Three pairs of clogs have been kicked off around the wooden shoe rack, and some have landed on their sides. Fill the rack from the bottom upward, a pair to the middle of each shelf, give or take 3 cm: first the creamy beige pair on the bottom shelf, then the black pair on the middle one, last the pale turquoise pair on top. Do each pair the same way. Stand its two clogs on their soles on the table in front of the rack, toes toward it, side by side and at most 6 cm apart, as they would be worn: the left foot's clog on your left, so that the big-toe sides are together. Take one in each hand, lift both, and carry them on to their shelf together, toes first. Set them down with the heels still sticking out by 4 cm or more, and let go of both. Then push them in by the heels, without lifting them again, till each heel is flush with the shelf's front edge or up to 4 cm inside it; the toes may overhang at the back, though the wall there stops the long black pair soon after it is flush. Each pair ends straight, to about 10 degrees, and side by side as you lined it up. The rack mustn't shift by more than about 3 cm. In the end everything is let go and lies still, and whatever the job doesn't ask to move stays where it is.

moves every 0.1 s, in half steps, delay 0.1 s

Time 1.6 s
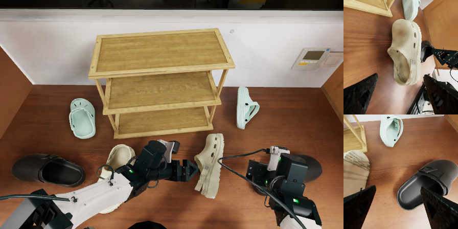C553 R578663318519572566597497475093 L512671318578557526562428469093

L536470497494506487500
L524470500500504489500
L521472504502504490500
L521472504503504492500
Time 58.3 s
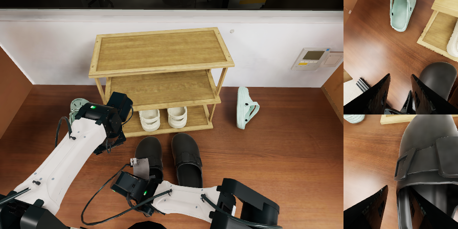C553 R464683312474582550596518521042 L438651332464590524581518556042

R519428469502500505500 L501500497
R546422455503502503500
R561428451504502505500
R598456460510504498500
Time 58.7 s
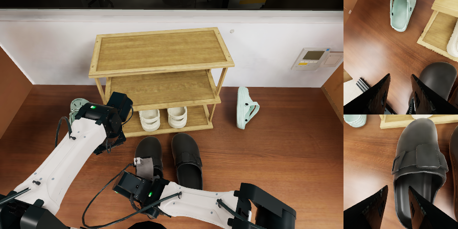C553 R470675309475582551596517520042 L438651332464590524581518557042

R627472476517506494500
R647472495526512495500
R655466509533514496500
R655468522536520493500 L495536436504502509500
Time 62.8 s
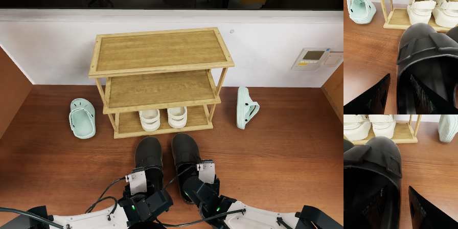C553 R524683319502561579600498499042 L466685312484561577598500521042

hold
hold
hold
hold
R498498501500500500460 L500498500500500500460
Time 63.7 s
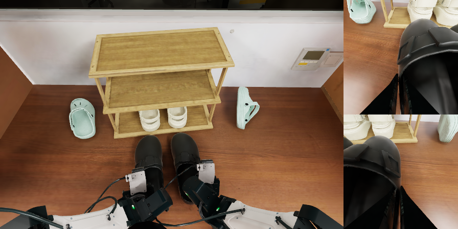C553 R525683320503561579600498498009 L465686311483562577598501521009

R497500499498498501493 L503498501501500497492
R476422515510498513493 L527432516509500485492
R458344534521498523493 L549364531516500473492
R462298537522500521493 L545318532518500477492
R471278537524502515493 L526304528517500488492
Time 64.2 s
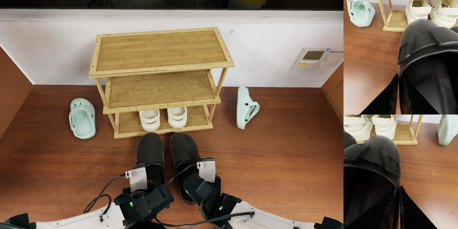C553 R523675319500563578600498501009 L468675313487563577598497519009

R496300520515504504493 L494326511509498505492
R509320509510504498493 L485338507507498510492
R511342506509506496493 L484358503506498508492
R511358506511506500493 L484374503507498506492
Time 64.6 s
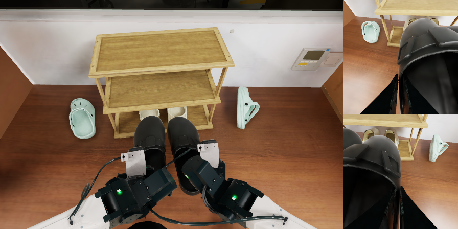C553 R523649320501564577600494503008 L468649313485563576598501519009

R514392507511508500493 L481408502506498508492
R516418506510508498493 L482434499504498509492
R512442508511508500493 L487462501505498506492
R508454512512508501493 L494474507506498504492
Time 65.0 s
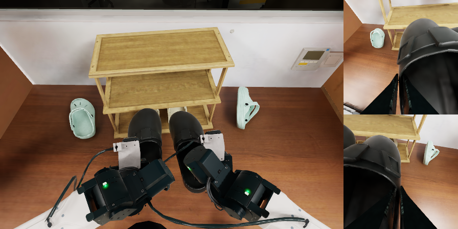C553 R524637318504566575599490504008 L466637312482564575598506518009

R505458515512508503493 L497480508508498503492
R505460515513508505493 L497480508507498501492
R505460515515508504493 L497480508507496501492
R504460514515508504493 L497480508507496501492
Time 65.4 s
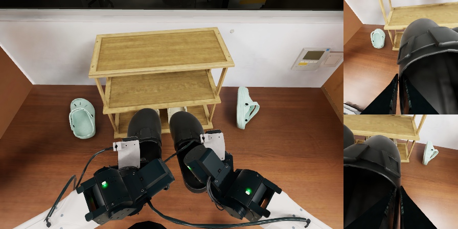C553 R525637318504566575599489504008 L466636312482564575598507518009

R503466512512508503493 L496484506507496501492
R504474509509506505493 L495488504507498501492
R501486506506504504493 L497492503
R499496503 L498494501
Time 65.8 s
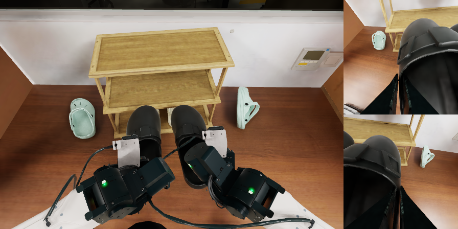C553 R525633319506562578599489501008 L465635313481562576598507519009

hold
hold
hold
hold
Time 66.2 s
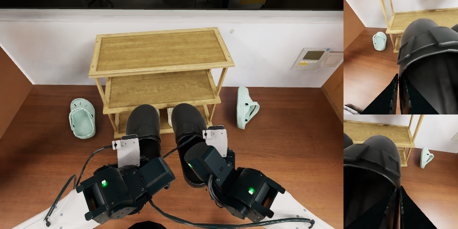C553 R525632320506561579600490500008 L465634313480561577598508519009

R488504536498500501493 L503502531496500502492
R478508573496500500493 L505504566496500506492
R475510610493498499493 L503506604492502510492
R476512623491492500493 L499512619486508517492
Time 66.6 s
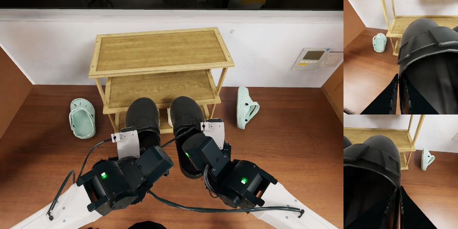C553 R524631325506560580600494497008 L465633318479560578597504523009

R476506627495488502493 L496512627484512518492
R473502626495486504493 L498512628483516516492
R472506622495484502493 L499516625484516514492
R474508622496484502493 L499518623488516512492
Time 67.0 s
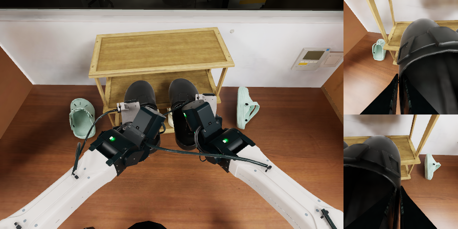C553 R521631351507560580600497494008 L462632343472560575596510527009

R481516605496486500493 L496522609489516509492
R487520589495486498493 L492524595490516507492
R490518561497488497493 L496520570493516503492
R489510544497488499493 L503516551496514500492
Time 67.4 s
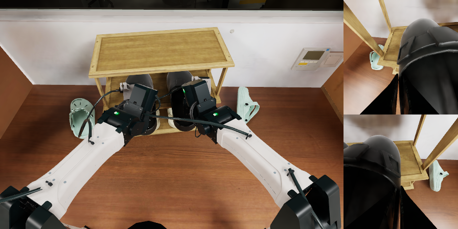C553 R520633368506560580600497495008 L458635360470561574595516526009

R490506522498488501493 L510510528497514497492
R491502513498490501493 L514508518498512496492
R492504506498490501493 L517508512498510495492
R492506506497492499493 L514508511498508495492
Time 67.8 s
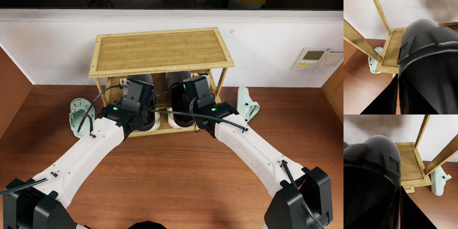C553 R519633371504560580600497496008 L458635364471561574596517523009

R494506505497492499493 L513508509498508495492
R494506505497492499493 L513508509498506495492
R495506504497494499493 L512508508498506496492
R495504504 L509506505
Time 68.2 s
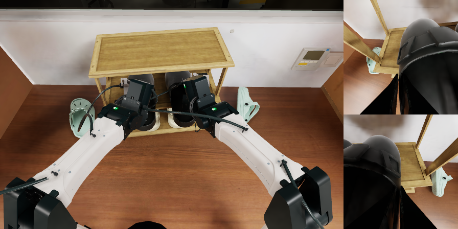C553 R519634372503561580600497498008 L459636365474562574596516521009

R496502502 L503502503
hold
hold
hold
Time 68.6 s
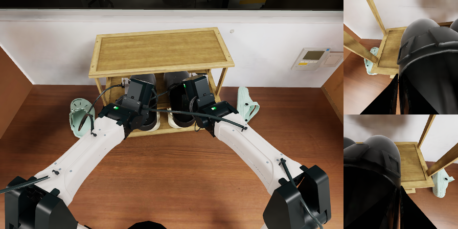C553 R518634372502561579600497500008 L459636366476562574597515519009

hold
R502500499500500500535 L499500498500500500534
R502498499500500500535 L499502498500500500534
R501500497500500500522 L498502496498500501522
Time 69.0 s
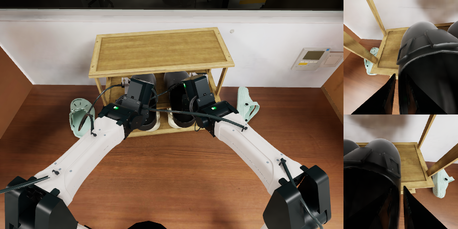C553 R518633372502560580600497500031 L460636366476562575597515519030

R502506495 L499504494
R507482466501500502500 L500478471502500499500
R513458437503500503500 L503452448505500498500
R512456396503496501500 L510446410506502495500
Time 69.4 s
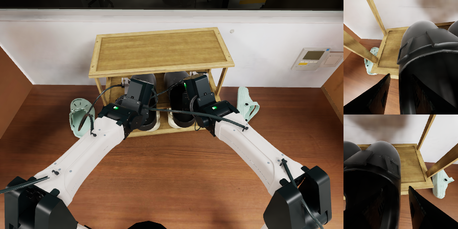C553 R519631371501560580600498500042 L459636365475562574597515519041

R511470372500494500500 L520452384508506494500
R492508365497486499500 L533488373507512490500
R481538370497484497500 L539524377505516491500
R473566387498480495500 L547556395504520489500
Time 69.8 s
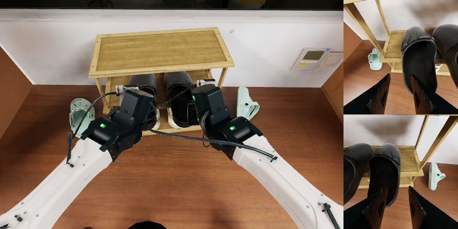C553 R519624353495557582600499506042 L463627348482558579598510515041

R467576403500478496500 L550568412506522489500
R470578434501482497500 L547570439508518490500
R473578455503484497500 L543568459508516490500
R482560480504490498500 L529552481507508492500
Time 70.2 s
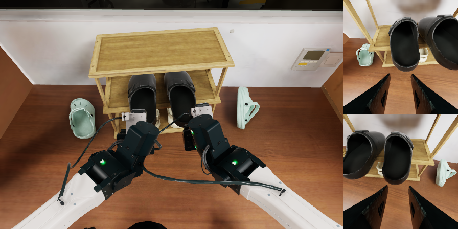C553 R514630340485554583599500517042 L471633336496555584600502504041

R488546488504492498500 L518540492506506493500
R494530492 L508526494
R498530486498496495500 L504522489
R500530485495496494500 L501520487
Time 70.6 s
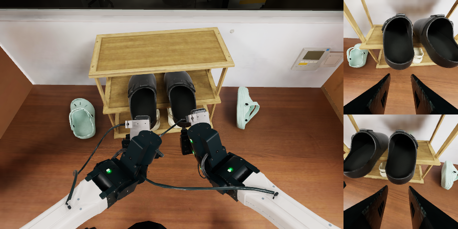C553 R511634339481549585598502520042 L475638335502549587600496500041

R500528485496496495500 L501518488
R500528485496496495500 L501518488
R500528485496496495500 L501518488
R499520487496496495500 L504514489
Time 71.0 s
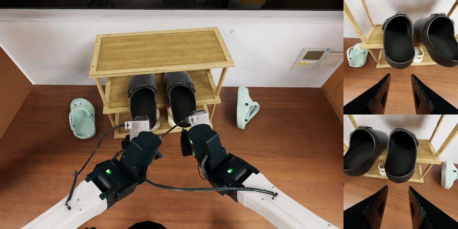C553 R512636339481550585598501521042 L474639335502550587600496500041

R499508492 L504508494
R498504496 L503506497
R498504496 L501504497
R499506498
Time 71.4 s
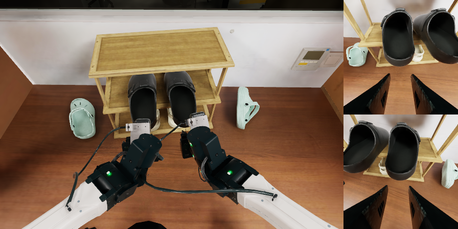C553 R511637338481550584598501522042 L474640334502550586600497499041

R501504497
R502504499
hold
hold
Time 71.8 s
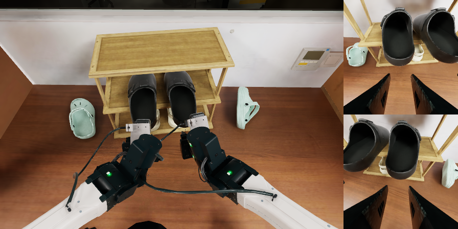C553 R511638338481551584598500522042 L475640334502550586600497499041

hold
R500500500500500500464 L500500500500500500465
R501500502500500500464 L501500502498500501465
R489506529500500500486 L499508527497500503485
R480514557499500498500 L499516551495500504500
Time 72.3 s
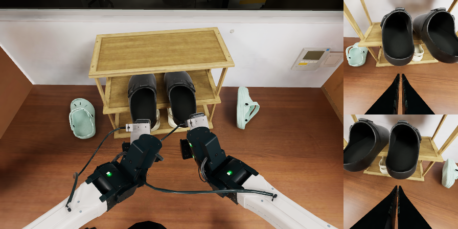C553 R511638338481551584597500522002 L475640334503550586600497499003

R477510581 L496514574496500506500
R482490591 L491504583496502506500
R484466595509500505500 L494486588
R484462597511500506500 L495478590
